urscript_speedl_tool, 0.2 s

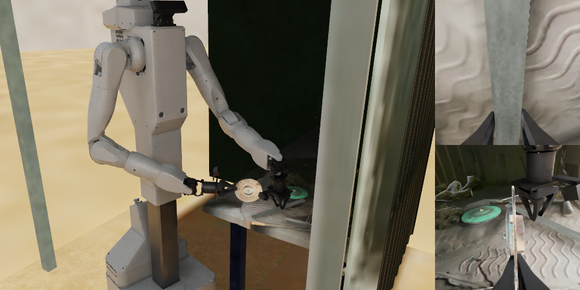R 81 807 1615, 100 2 -5, -6 10 -99, 3. L 287 861 1547, 10 99 6, -50 0 86, 25. Base. Head 0 56. Camera 891, 0 34 94, 100 0 0

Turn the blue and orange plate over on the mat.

speedl(in_tool([0.000, 0.006, 0.000, -0.01, -0.01, -0.95]), a=5) # right
rq_move(255) # right
speedl(in_tool([-0.013, 0.010, 0.036, -0.02, -0.01, -0.02]), a=5) # left
rq_move(255) # left
set_base([0.000, 0.000, 0.00])
set_head([0.00, 0.00])
